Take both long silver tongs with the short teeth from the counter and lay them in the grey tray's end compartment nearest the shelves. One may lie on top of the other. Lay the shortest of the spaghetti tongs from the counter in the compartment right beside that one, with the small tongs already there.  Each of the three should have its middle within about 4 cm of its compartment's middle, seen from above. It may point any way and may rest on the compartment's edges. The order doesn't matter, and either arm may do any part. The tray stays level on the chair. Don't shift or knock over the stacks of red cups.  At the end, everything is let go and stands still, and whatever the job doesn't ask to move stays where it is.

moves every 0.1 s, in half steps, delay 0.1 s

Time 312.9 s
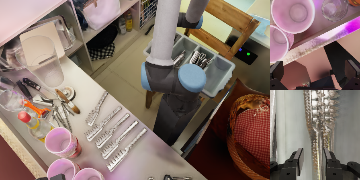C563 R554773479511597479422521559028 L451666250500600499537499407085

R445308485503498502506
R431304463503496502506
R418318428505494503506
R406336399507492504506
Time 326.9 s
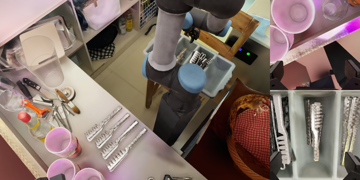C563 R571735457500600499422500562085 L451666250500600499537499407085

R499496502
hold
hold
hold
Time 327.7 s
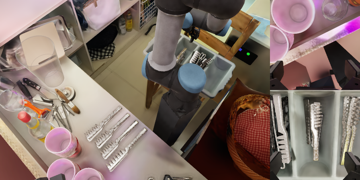C563 R571734457500600500421500562085 L451666250500600499537499407085

hold
hold
hold
hold
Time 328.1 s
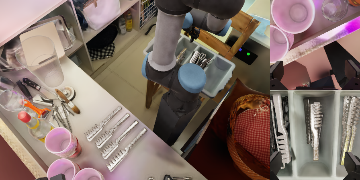C563 R571734457500600500421500562085 L451666250500600499537499407085

hold
hold
hold
hold
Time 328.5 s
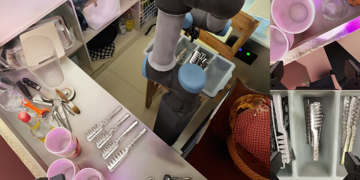C563 R571734457500600500421500562085 L451666250500600499537499407085

done
